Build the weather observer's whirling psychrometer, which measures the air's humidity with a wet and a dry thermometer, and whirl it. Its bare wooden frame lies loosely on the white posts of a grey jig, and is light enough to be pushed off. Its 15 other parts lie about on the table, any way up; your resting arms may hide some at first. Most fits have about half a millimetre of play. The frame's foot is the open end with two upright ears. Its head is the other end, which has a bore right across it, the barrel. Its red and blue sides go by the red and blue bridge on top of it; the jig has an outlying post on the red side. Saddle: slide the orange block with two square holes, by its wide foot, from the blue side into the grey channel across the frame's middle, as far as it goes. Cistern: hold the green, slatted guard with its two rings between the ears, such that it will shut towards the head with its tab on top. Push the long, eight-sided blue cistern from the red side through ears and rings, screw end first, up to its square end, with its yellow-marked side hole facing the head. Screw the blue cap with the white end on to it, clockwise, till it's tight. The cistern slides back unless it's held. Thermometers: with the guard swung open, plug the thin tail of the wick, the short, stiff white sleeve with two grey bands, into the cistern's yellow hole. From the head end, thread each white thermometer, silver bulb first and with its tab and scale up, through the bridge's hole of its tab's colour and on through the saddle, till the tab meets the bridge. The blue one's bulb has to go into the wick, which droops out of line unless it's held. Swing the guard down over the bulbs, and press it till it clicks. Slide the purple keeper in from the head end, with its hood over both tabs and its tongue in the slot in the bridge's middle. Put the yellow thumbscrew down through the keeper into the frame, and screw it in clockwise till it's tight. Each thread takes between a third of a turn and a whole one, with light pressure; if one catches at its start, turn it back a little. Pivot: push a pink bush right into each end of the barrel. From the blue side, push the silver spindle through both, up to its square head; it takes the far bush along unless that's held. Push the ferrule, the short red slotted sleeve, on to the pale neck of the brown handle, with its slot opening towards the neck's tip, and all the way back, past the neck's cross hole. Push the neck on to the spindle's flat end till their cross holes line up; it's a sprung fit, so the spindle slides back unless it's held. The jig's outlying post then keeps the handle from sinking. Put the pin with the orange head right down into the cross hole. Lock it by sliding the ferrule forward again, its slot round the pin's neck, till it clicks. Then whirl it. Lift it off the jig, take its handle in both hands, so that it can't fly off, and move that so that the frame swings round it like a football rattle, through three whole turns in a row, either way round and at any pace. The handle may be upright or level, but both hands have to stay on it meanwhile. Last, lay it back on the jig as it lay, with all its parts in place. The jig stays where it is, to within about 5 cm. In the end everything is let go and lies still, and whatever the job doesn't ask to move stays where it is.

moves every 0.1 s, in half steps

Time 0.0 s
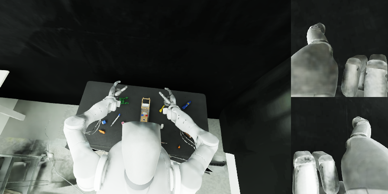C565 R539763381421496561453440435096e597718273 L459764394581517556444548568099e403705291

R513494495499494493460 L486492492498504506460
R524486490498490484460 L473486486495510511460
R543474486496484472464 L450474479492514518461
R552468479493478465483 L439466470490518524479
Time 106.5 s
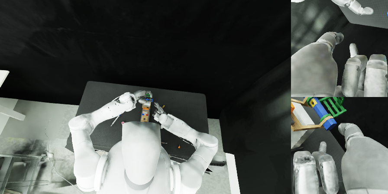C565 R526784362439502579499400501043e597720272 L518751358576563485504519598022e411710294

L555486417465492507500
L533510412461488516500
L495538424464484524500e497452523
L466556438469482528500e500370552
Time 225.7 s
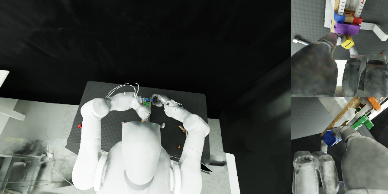C565 R521786371430571510484498401021e576698295 L506777331523597512580489441016e438678309

L500500500500500500506
L500498504500500500523
L501494509500500500518e523484501
L503496503500500500510e523484501
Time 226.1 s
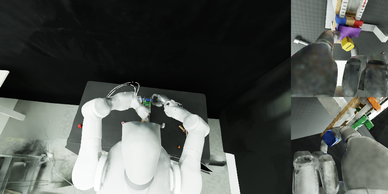C565 R520786371430571510484497401021e576698295 L506777332522597512580489441035e440677309

L504496500
hold
hold
hold
L501500498498486499500
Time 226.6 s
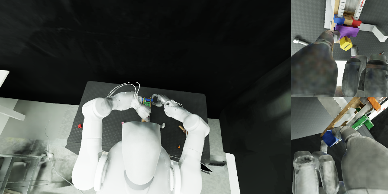C565 R520786371430571510484497401021e576698295 L506777332522597513581489443036e440676309

L499502497498470499500
L498500499500450500500
L498498499502438501500
L496498498502428501500
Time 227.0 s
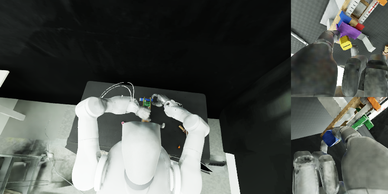C565 R520786371430571510484497401021e576698295 L506777331515597521597489479036e433673308

L496500498502422501500e473476493
L496498498501420498500e483484495
L496498498501420498500
L496500498502418501500
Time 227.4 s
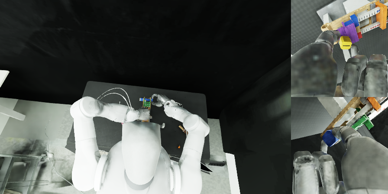C565 R520786371430571510484497401021e576698295 L506777331501596527591488539036e428672307

L498502495499420502500
L498502495500426500500
L500500496500430500500
L500502494500460500500
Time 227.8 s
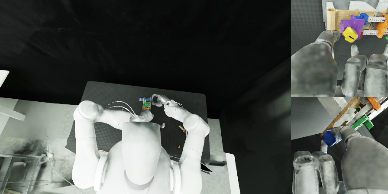C565 R520786371430571510484497401021e576698295 L509776329491596525568487572036e425684307

L470504514499472502500e422640443
L471510507498486504500e472546473
L496502500
hold
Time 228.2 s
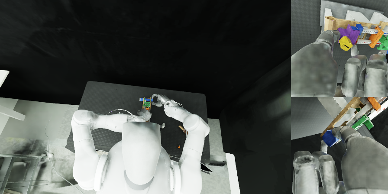C565 R520786371430571510484497401021e576698295 L505777330486596524558488581036e415702299

hold
hold
L505500498498500499485
L507500499498500499485
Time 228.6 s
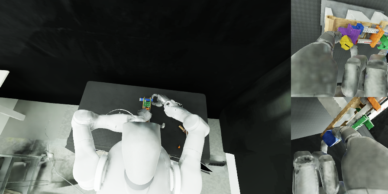C565 R520786371430571510484497401021e576698295 L506777330486596524558488581026e415702299

L507502499498500499494
L503502497e494530484
L503500497e491536481
L502504496
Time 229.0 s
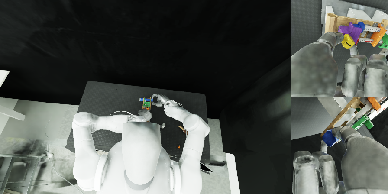C565 R520786371430571510484497401021e576698295 L507777330487596523558489581022e414706297

L503502499500502500478
L501502498500502500478
L500500500500500500486
L500500500500500500486
L500500500500500500486
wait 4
L500500500500514500490
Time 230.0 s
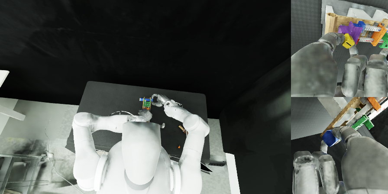C565 R520786371430571510484497401021e576698295 L507777330487596524560489579017e414706297

L500500500501528498490
L500500500501540498490
L500502500500548500490e486462507
L499500502500554500490
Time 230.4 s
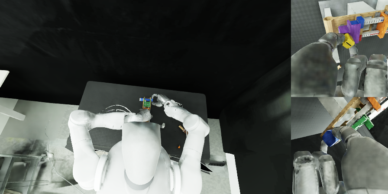C565 R520786371430571510484498401021e576698295 L507777330496596526582488556017e412699299

L499500502502556501490
L499500502503554499490
L499500502501554498490e521446522
L499500502500554500490e534440527
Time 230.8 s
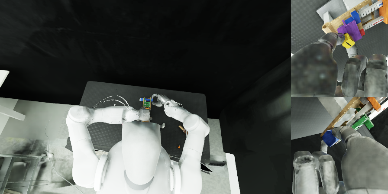C565 R521786371430571510484498401021e576698295 L507777330508596526597487518017e413690302

L501498503502556501490
L501500503503556499490
L501500503503554499490e548470520
L502500501503554499490e560466523
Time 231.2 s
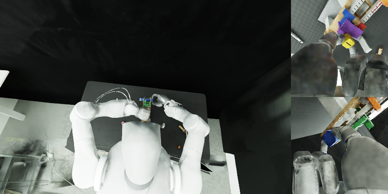C565 R521786371430571510484498401021e576698295 L507778330519596521596486477017e422684306

L502500501502556501490
L502500501502554501490
L504500502503552499490e568488514
L504500502501530498490e550486510
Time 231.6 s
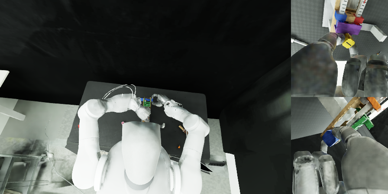C565 R521786371430571510484498401021e576698295 L507778330525596514581487443017e432682308

L504500502502508501490
hold
hold
L502500501500500500514
L500500500500500500505
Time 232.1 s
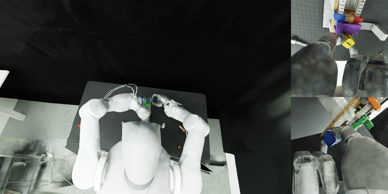C565 R521786371430571510484498401020e576698295 L507778330525596514580487441017e434681309

L501498503500500500509
L501498503500500500505e527476503
Le527476503
L502496501
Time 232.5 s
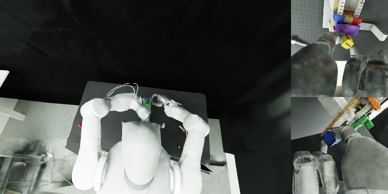C565 R521786371430571510484497401020e576698295 L507777330525596514580487441023e437678309

hold
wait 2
L500500500499484502500
L499498502498468504500
L498498504498452504500
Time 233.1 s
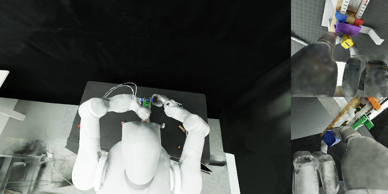C565 R521786371430571510484497401020e576698295 L507777330521596517589488456023e435676309

L497500501500440504500
L496500500500428506500e483466495
L495498502498420506500e489468495
L497498501500420506500
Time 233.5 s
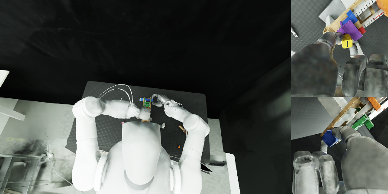C565 R521786371430571510484497401020e576698295 L507777330506597523599492510023e431671308

L496500500499420508500
L496500498499422508500
L497502497500422506500
L499502497498424506500
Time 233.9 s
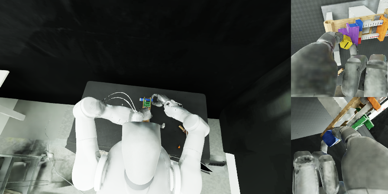C565 R521786371430571510484497401020e576698295 L506777331487597520576496565023e430674308

L500502496498430506500
L500502496498462504500
L500502496499492502500
Le506492500
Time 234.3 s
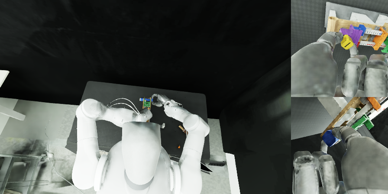C565 R521786371430571510484497401020e576698295 L506777330481597515559499581023e429680308

Le512484503
Le512482503
Le512482503
L503502499
L504502500
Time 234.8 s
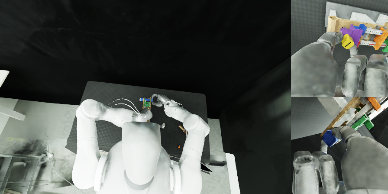C565 R521786371430571510484497401020e576698295 L507777330481597515559499581023e429681308

hold
L503502499498500499494e506496502
L503504499498500499494e510492502
L504500502500500500479
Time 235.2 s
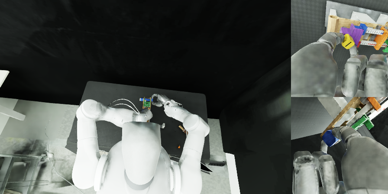C565 R521786371430571510484497401020e576698295 L507778330481597515559499581018e429682308

L500500500500500500482
L500500500500500500486
L500500500500500500486
L500500500500500500486
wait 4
L500500500500514500490
L500500500500530500490
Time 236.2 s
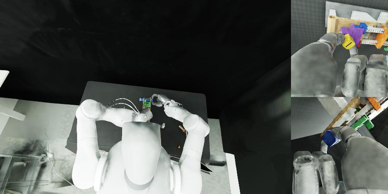C565 R521786371430571510484497401020e576698295 L507778330482597516565499576016e428681308

L500500500500546500490
L500500500500556500490
L500500500500560500490
L500500500501560498490
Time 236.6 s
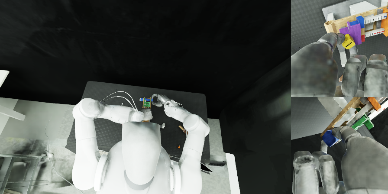C565 R521786371430571510484497401020e576698295 L507778330491597522590499543016e428676307

L499500502501556498490
L499500502500554500490
L499500502502530501490
L500500500502506501490
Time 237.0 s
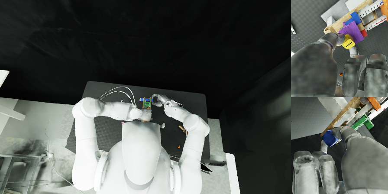C565 R521786371430571510484498401020e576698295 L507778330498597524599498515016e429674307

L502498501
L501498503
hold
hold
L500500500500514500490
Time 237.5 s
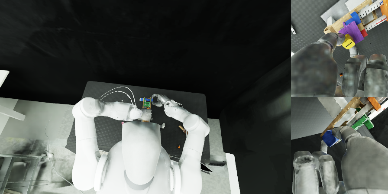C565 R521786371430571510484498401020e576698295 L507778330498597524599499513016e429674308

L501500498500530500490
L500500500500546500490
L500502500500556500490
L500502500502560501490
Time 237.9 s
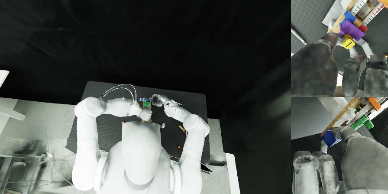C565 R521786371430571510484497401020e576698295 L507778330507597524597499477016e433673308

L501500498503562499490e554492506
L501500498501558498490e559490505
L503500499500554500490
L503500499500530500490
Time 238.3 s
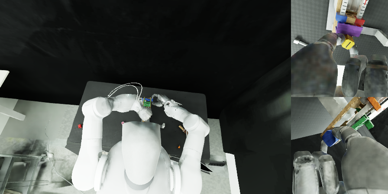C565 R521786371430571510484497401020e576698295 L507778330516597520581499442016e442673309

L503500499500508500490
hold
hold
hold
L501500498500514500490
